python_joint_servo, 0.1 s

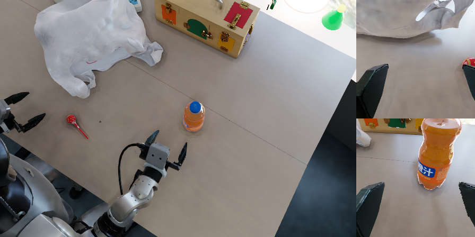R joints -7 -6 -9 -26 2 36 23, 338 -144 86, 93 27 -24, 28 -96 0, 80. L joints 48 12 21 -31 -24 -7 -30, 158 227 61, 96 -12 -25, -13 -99 0, 82. Camera 188 -305 971, 22 20 -95, 66 -75 0
right.servo_j([-0.131, -0.100, -0.157, -0.455, 0.031, 0.633, 0.402])
right.gripper.move(0.080)
left.servo_j([0.846, 0.213, 0.358, -0.548, -0.416, -0.124, -0.523])
left.gripper.move(0.082)

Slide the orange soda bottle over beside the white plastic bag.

right.servo_j([-0.157, -0.092, -0.215, -0.396, 0.039, 0.584, 0.378])
right.gripper.move(0.082)
